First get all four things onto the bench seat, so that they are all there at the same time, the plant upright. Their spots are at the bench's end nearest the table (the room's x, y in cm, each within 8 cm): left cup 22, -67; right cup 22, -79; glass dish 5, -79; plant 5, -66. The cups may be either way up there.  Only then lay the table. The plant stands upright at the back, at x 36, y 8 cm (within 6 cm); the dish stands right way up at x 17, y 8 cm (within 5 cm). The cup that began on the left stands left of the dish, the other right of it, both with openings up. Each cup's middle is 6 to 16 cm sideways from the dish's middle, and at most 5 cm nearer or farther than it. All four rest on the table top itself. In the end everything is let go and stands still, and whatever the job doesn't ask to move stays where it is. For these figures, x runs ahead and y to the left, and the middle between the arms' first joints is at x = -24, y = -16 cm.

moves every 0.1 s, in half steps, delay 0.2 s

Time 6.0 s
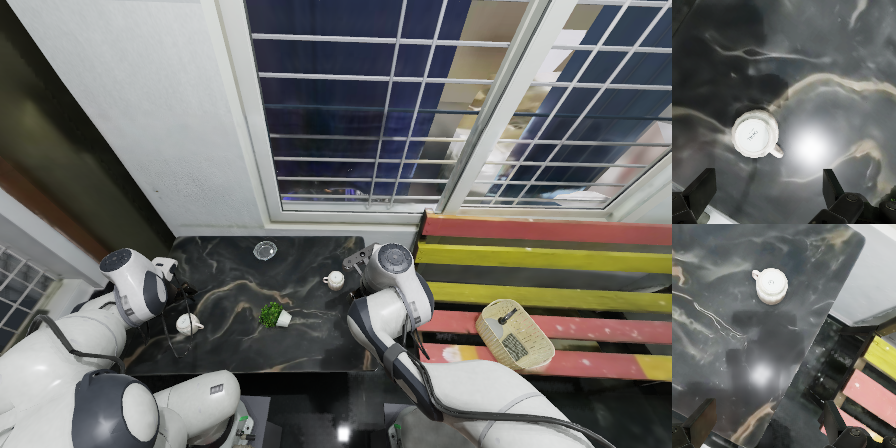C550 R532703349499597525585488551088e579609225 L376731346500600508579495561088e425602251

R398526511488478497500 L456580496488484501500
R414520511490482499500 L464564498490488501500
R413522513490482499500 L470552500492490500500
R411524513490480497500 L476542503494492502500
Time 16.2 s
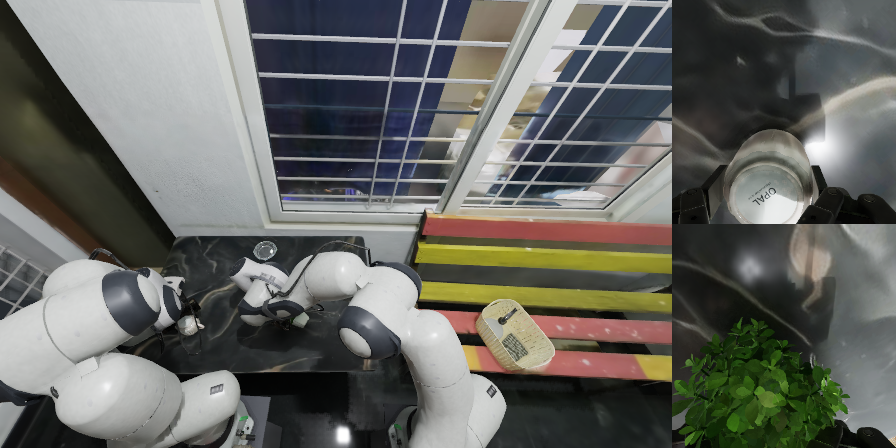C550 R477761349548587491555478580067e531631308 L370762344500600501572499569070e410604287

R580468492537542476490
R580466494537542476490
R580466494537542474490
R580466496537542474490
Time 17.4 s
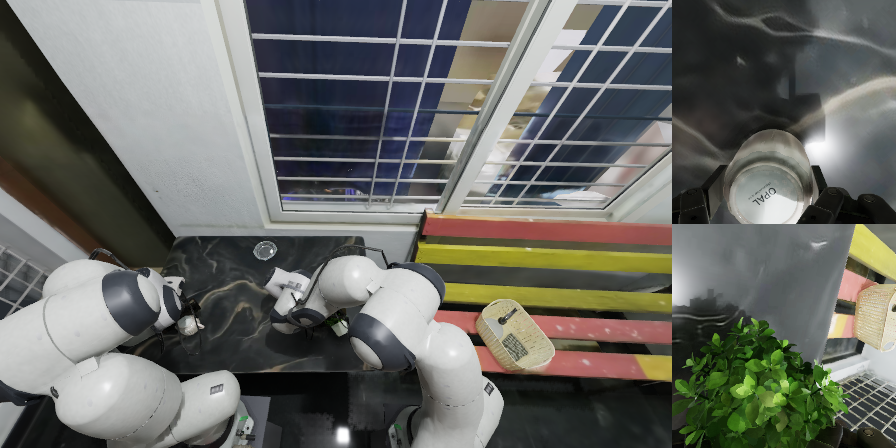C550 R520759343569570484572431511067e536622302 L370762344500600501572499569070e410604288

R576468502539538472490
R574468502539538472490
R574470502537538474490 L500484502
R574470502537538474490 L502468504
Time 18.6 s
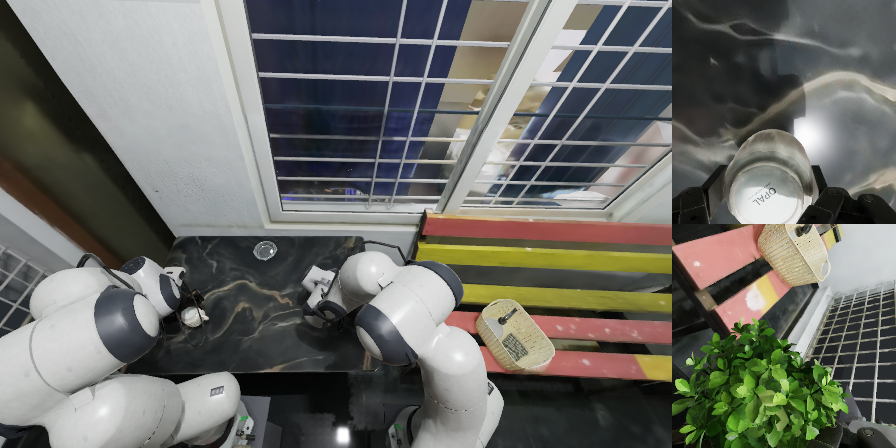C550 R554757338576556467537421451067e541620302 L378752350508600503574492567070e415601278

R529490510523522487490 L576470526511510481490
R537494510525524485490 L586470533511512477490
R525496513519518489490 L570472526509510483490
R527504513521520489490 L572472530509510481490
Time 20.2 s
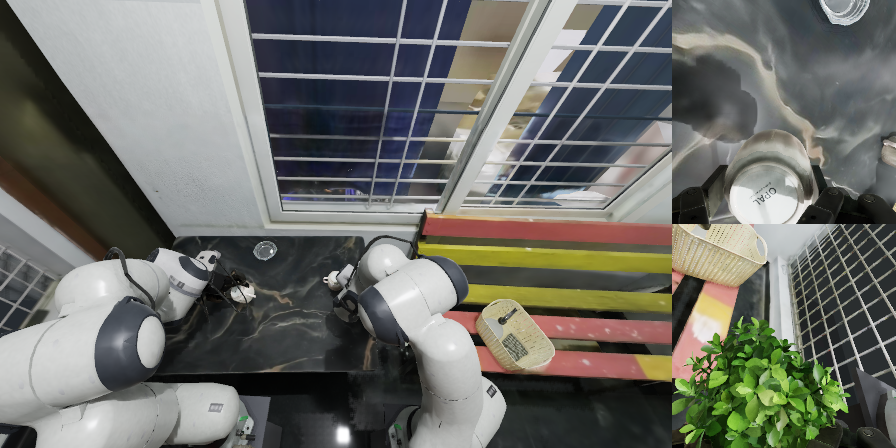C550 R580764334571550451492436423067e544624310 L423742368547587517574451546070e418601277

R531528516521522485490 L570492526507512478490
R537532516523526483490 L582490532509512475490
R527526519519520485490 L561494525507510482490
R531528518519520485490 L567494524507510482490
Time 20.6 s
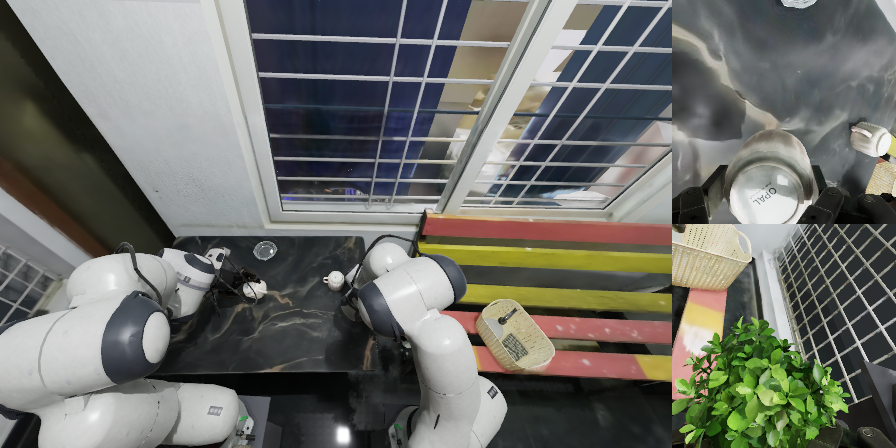C550 R587768333568550447479443420067e545626313 L434740372557580518570441540070e419601280

R533530518521522485490 L573492522509512479490
R539534520523526483490 L587490525511514475490
R529528520519520485490 L567494518507510482490
R533532520517520485490 L571496518507512480490
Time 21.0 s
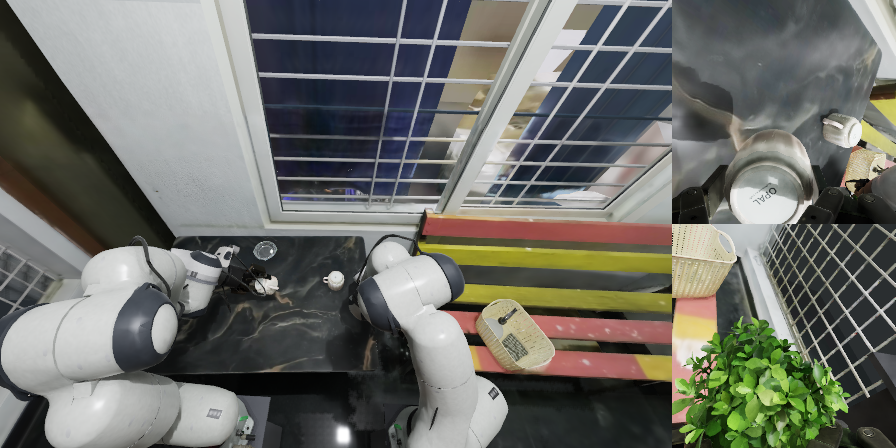C550 R593772332565551443467451419067e545629316 L445739375566573519566432533070e420602285

R535536522519522485490 L577494518509512477490
R539540524521524483490 L589490519511514475490
R531532526519520485490 L569494514507512482490
R536536528519520483490 L571496512507512482490
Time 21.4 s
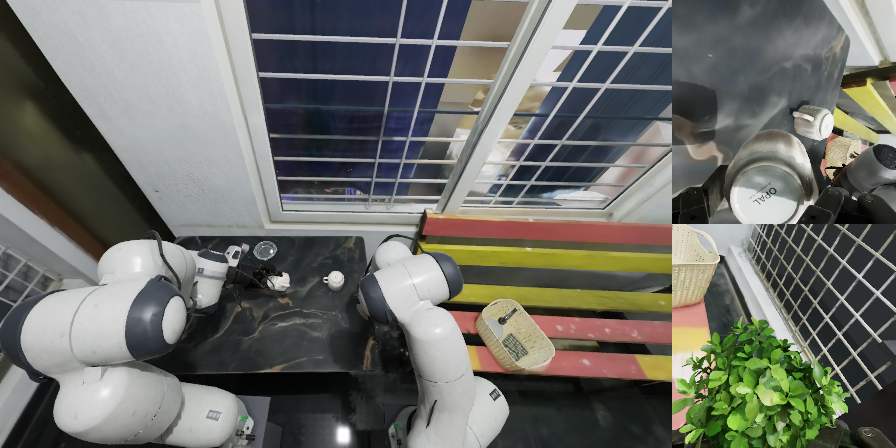C550 R599776330561551440456458420067e546632320 L456737378575564518559423525070e421603289

R538540530519522483490 L577492512509512477490
R544546532521524481490 L589490513511514473490
R534538534517518483490 L569494508507512480490
R538544534517520483490 L570496506507512480490
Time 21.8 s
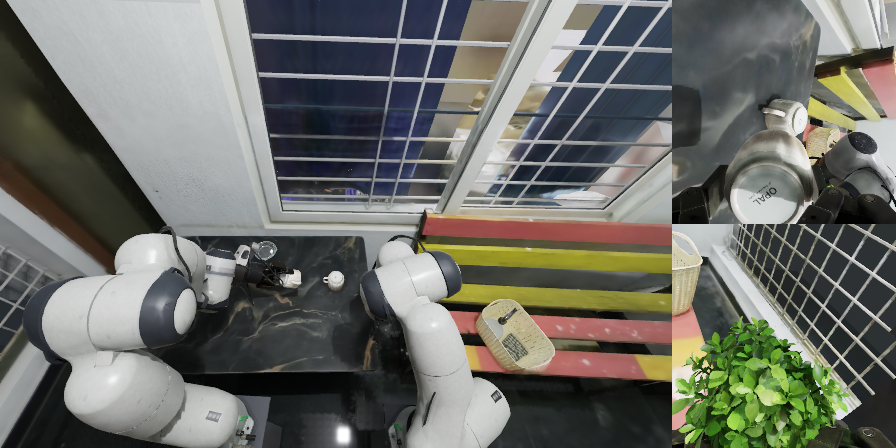C550 R606782329556553436443468424067e548637324 L470735380584552517550415516070e423605296

R540550534519522481490 L576494506509512477490
R546556534521524481490 L590490505511514473490
R538546534515518483490 L568494502507512482490
R540554532515518483490 L570496502507512480490
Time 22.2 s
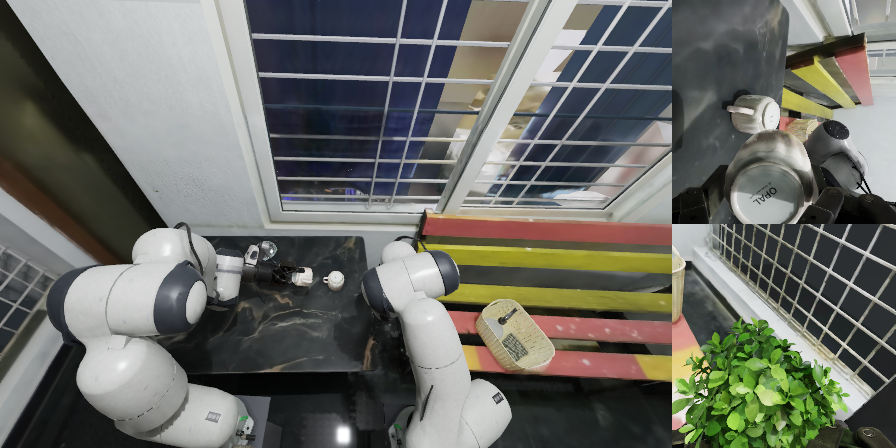C550 R612787328552555434435476428067e550641327 L479734381589543515542410510070e425607301

R542564534517520483490 L576492502509512477490
R548576533521522481490 L588486499511514473490
R548588531519520481490e500598540 L594488497512516471490
R546598532515518483490e498610540 L596488495512516471490
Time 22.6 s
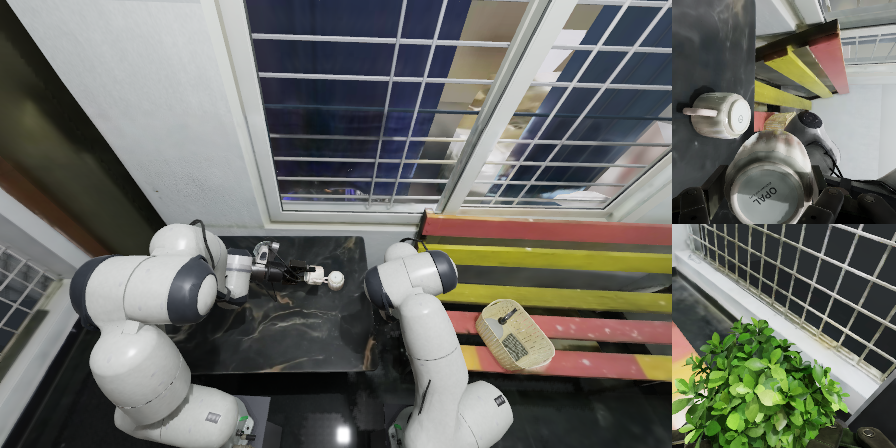C550 R618794328548556433426485435067e552648332 L491732381594532511532405503070e427610307

R540604532513516483490 L596490495510516471490
R528584535509508485490 L570494496507512480490
R518582535507504488490 L562494497507512482490
R508576536506502492490 L556492495507510484490
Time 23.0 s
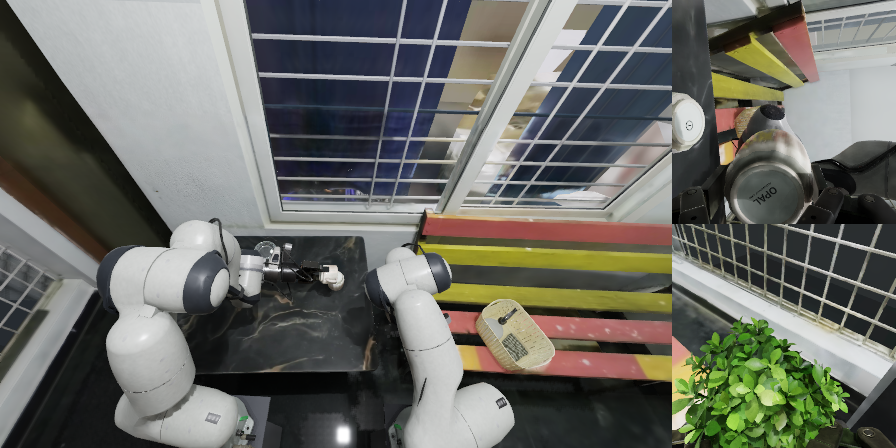C550 R624805327544559432418494443067e554658337 L505730381598517506518402494070e430614314

R500574536506502494490e487582511 L554488495507510484490
R496570534506502496490e484578507 L550490493505510484490
R496562534 L544492492503508486490
R496550532 L532496494501506490490
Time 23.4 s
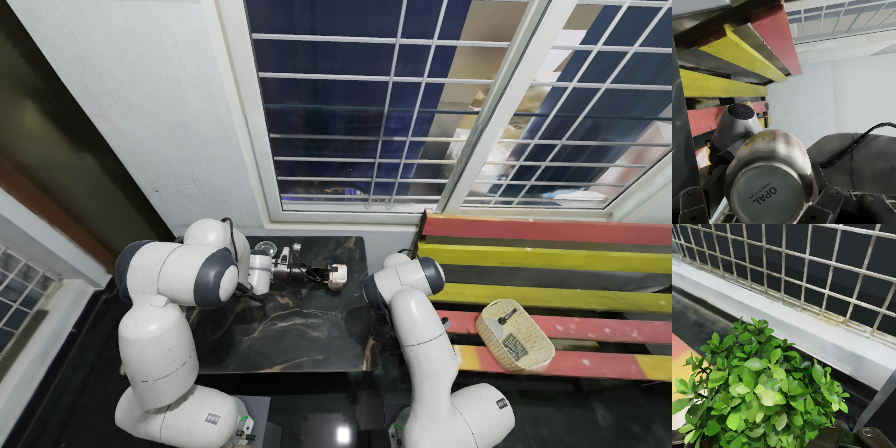C550 R627814327544559432417498445067e554668339 L513728381600509502509401489070e432618318

R494542532 L526498493502506492490
R490538533 L522496493502506492490
R488536531e478546497 L522494493502506492490
R488536529e478546495 L522496493502504492490
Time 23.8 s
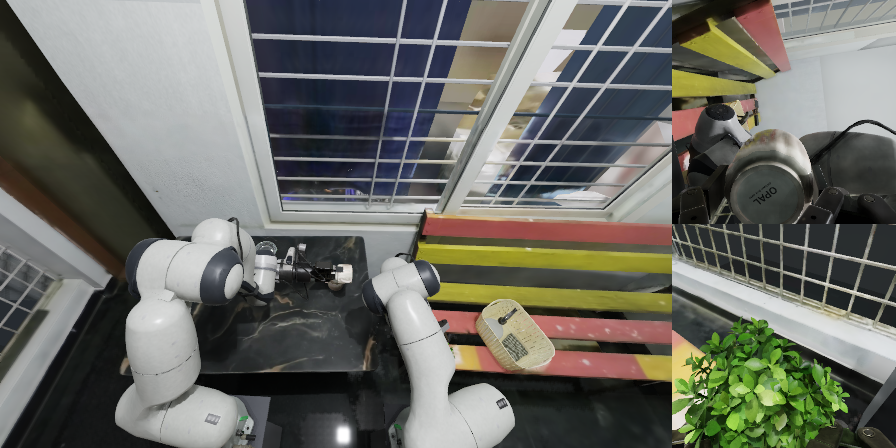C550 R628820327544559432416500446067e553675340 L518728381600504500504401487070e433621321

R490536529 L522496493502504494490
R494532528500494498490 L520498491500504494490
R496526530500494498490 L514498491500504496490
R494520530500494498490 L510498491
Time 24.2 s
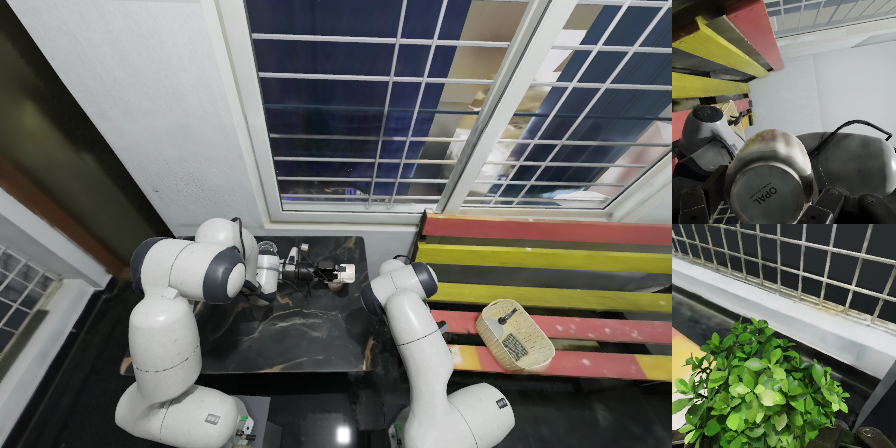C550 R627823327542559432415499447067e553678340 L520727381600501499501401485070e434622323

R494514530500494498490 L506498494
R492512528500494498490 L504498492
R492510528500494498490 L504498492
R491510526498494498490 L504500492
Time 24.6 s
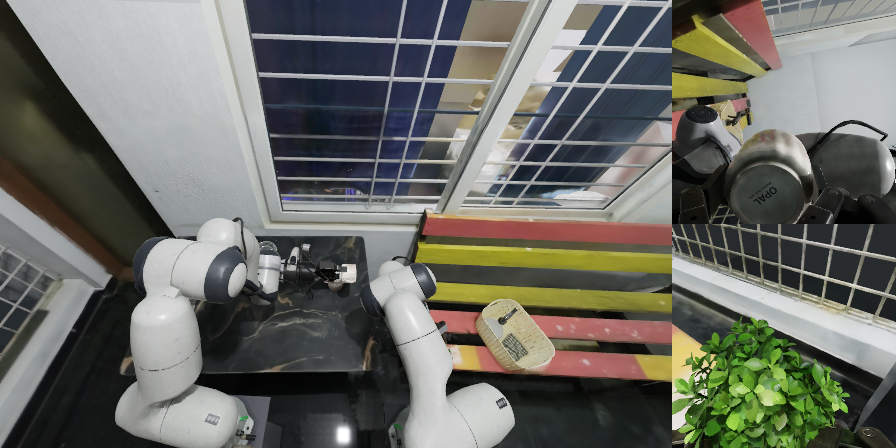C550 R628825328543559432415499447067e552680340 L521727381600500498500401485070e434623323

R493508522498494498490 L504500492
R497506512 L502502494
R500502506 L500500496
hold
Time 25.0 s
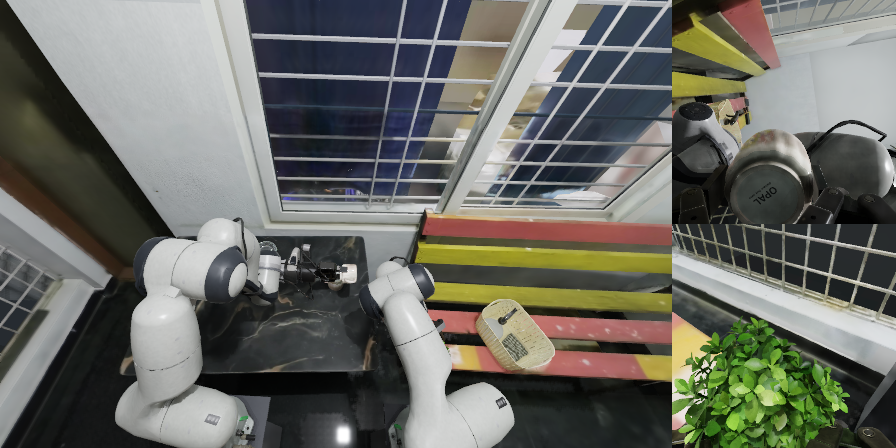C550 R626826331544559433416500445067e551681340 L522727380600499497499401485070e434623323

hold
hold
hold
hold
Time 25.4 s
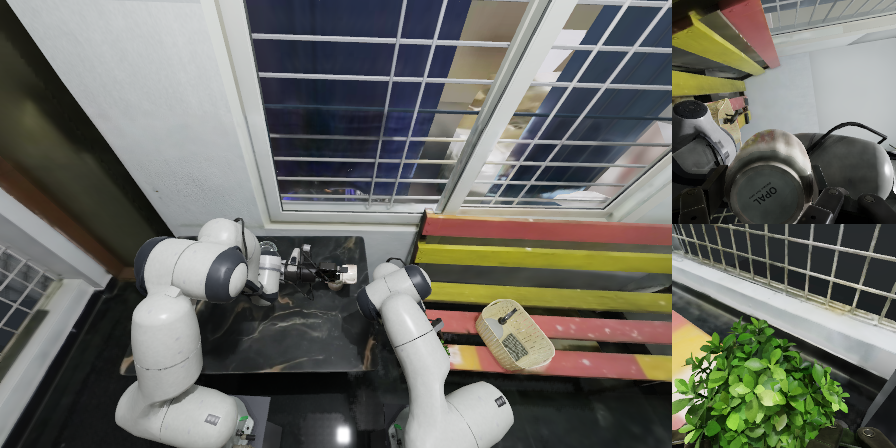C550 R626826331546558432417500444067e550682339 L522727380600499497499401485070e434623323

hold
R500502498502502502522
R500502498502502502522
R500502498502502502522
R500502498500500502513
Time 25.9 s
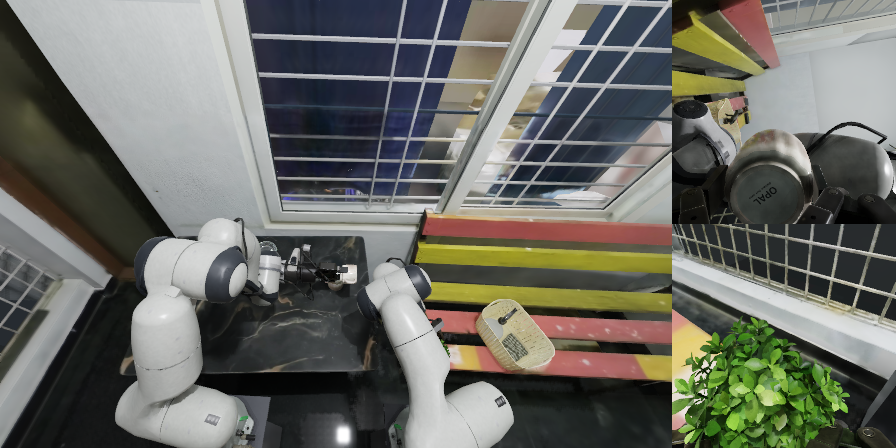C550 R627826331545558432417500444071e550682339 L522727380600499497499401485070e434623323

hold
hold
R496500498
R496500498
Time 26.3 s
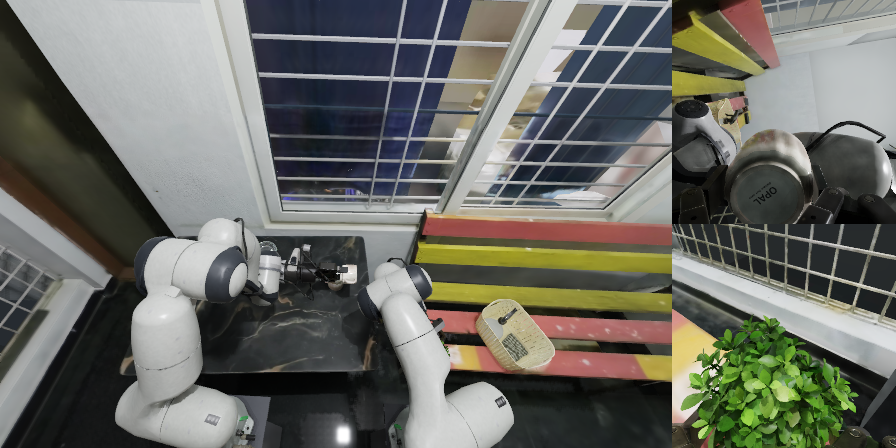C550 R627826331545559433417500444088e551682340 L522727380600499497499401485070e434623323

hold
hold
hold
R493488510
R485478523
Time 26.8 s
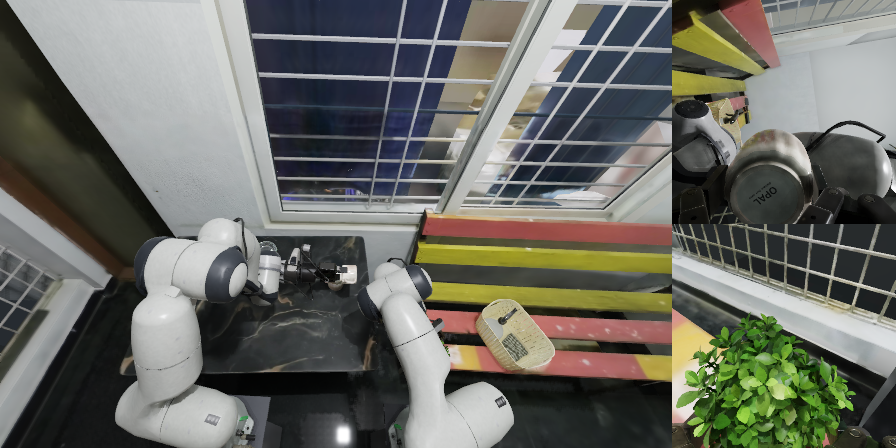C550 R627826331545559433417499444088e551682340 L522727380600499497499401485070e434623323

R469452548
R452424567
R442388569498506502500
R439360563498510504500
R442346547497518512500e493376478
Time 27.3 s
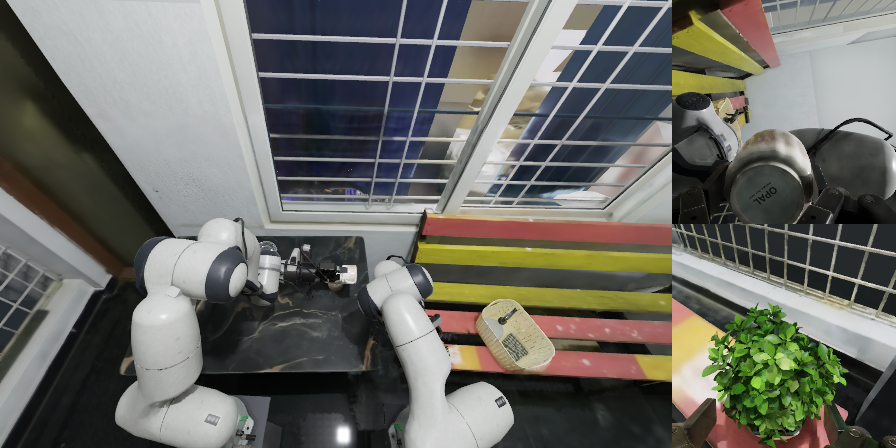C550 R622822339543560433416499445088e550677339 L522727380600499497499401485070e434623323

R442342531497526520500e511370475
R435354516497534526500
R428370510498540530500
R422388508498542534500
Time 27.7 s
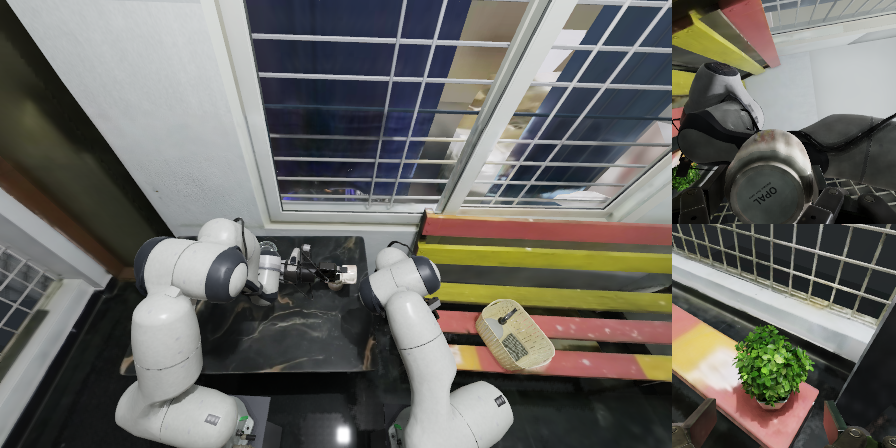C550 R615805347534562430412494452088e551665338 L522727380600499497499401486070e434623323

R420402510498544536500
R419412516498544538500
R415420525498544538500
R414424531498544538500
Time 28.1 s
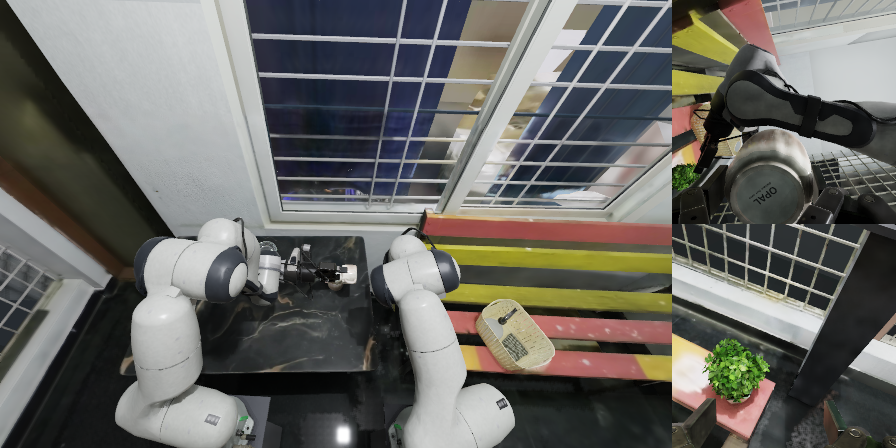C550 R605789350509566425407479471088e558652335 L522727380600499497499401486070e434623323

R414428533498544538500
R414428533498542538500
R414428533498542538500
R414428533498542538500
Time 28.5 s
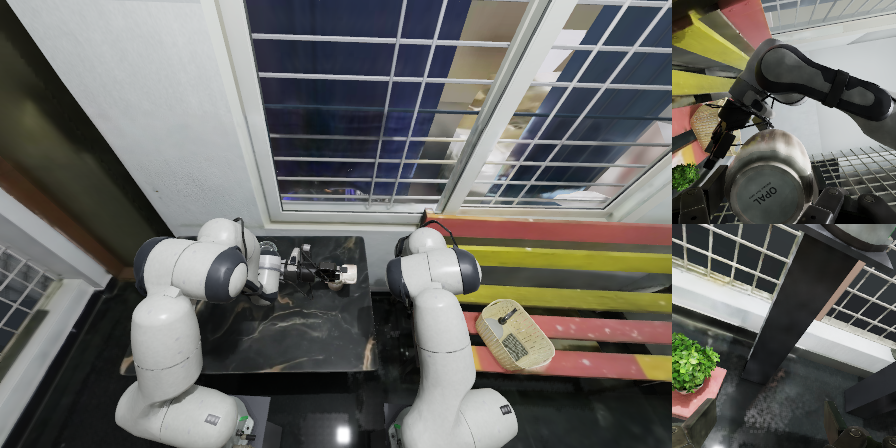C550 R595779354480565427408462491088e566646334 L522727380600499497499401486070e434623323

R414428533498542538500
R414426535496542536500
R414426535496542536500
R414424535496542536500
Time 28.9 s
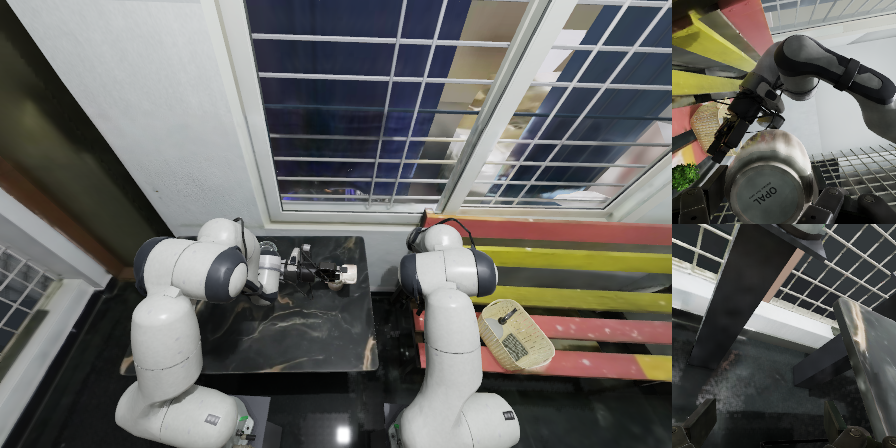C550 R582769360450558436418444512088e574642333 L522727380600499497499401486070e434623323

R416424533496542536500
R414420531494542536500
R413418527492544536500
R411414525492544536500
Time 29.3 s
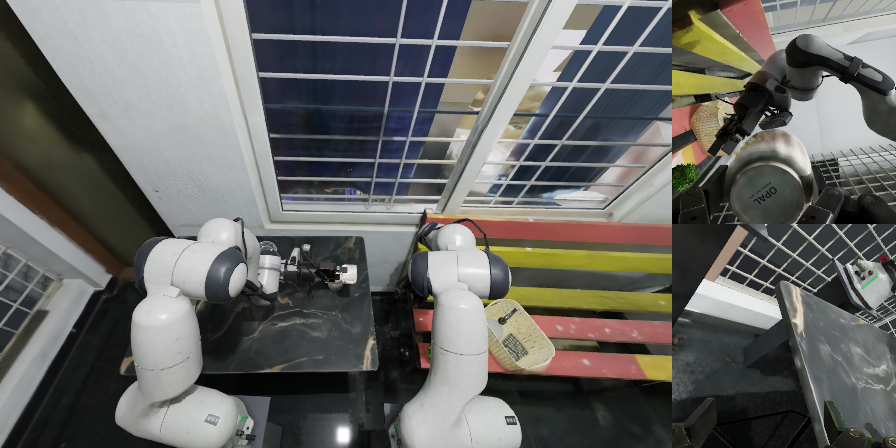C550 R573762365431549447432431525088e579641332 L522727380600499497499401486070e434623323

R411412523492544536500
R411408521492544536500
R413402519492544536500
R413398519492544536500
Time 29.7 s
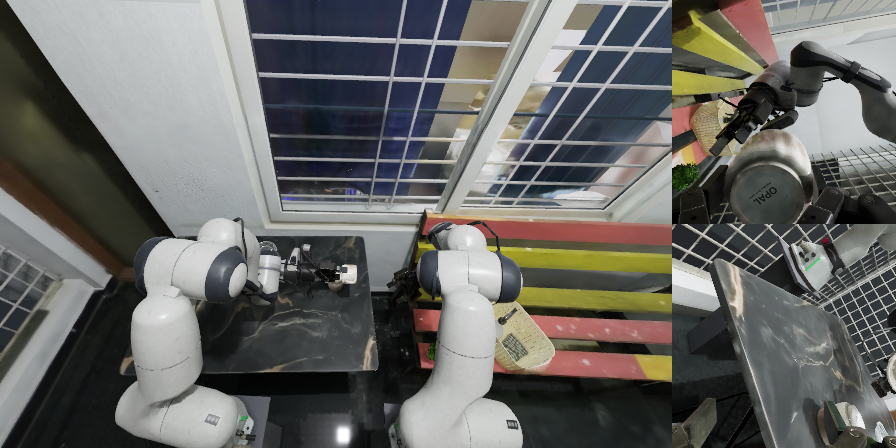C550 R563753371414535464452420537088e583638330 L522727380600499497499401486070e434623323

R415394519492544538500
R413394519490542539500
R413394517490542539500
R416412510492532530500
